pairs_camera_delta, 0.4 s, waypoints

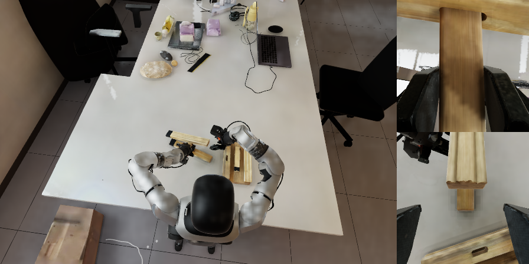R 69 45 980, -54 23 81, 42 -76 49, 58. L -33 68 1123, 41 -23 88, -89 -29 34, 26. Camera 1057, 3 -52 -86

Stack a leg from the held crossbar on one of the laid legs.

R: position x=-21 y=-2 z=+20 rotation rx=+0.3 ry=+0.1 rz=+0.1 grip=-1 | L: position x=-3 y=+8 z=+4 rotation rx=-1.3 ry=-1.2 rz=+0.6 grip=-26
